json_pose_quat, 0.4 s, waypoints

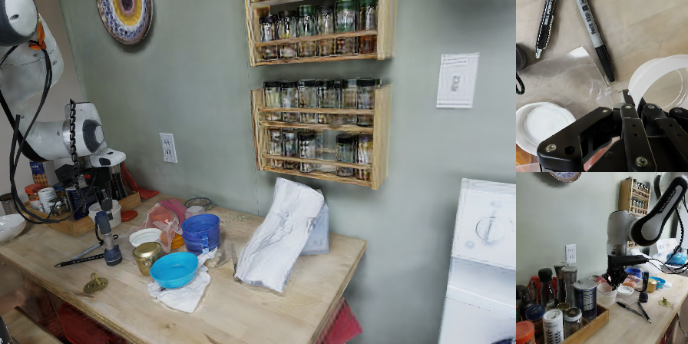R 437 292 73, 0 0 -100, 37 93 0, 6. Camera -57 -631 517, 77 54 -34, 55 -83 -8
{"arm": {"position": [0.437, 0.292, 0.073], "rotation": [0.002, -0.189, -0.982, 0.001], "gripper": 0.006}}

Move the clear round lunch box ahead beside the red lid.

{"arm": {"position": [0.436, 0.292, 0.061], "rotation": [0.003, -0.192, -0.981, 0.000], "gripper": 0.000}}
